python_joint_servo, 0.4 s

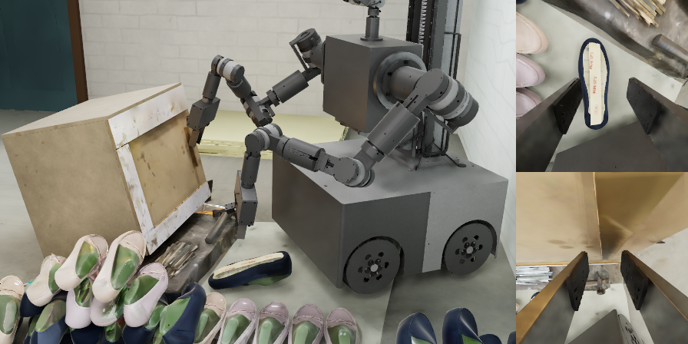R joints 147 -79 50 90 26 -122 -103, 458 -398 275, 25 -20 -95, -62 -78 0, 34. L joints -126 -102 147 -68 -28 83 -45, 447 70 135, 7 -25 -96, -23 -94 23, 49. Camera 960 1612 909, -33 -88 -34, -94 35 0
right.servo_j([2.559, -1.387, 0.864, 1.568, 0.459, -2.136, -1.802])
right.gripper.move(0.034)
left.servo_j([-2.198, -1.785, 2.558, -1.180, -0.493, 1.449, -0.786])
left.gripper.move(0.049)

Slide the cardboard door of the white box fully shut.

right.servo_j([2.593, -1.461, 0.885, 1.703, 0.485, -2.330, -1.713])
right.gripper.move(0.033)
left.gripper.move(0.050)
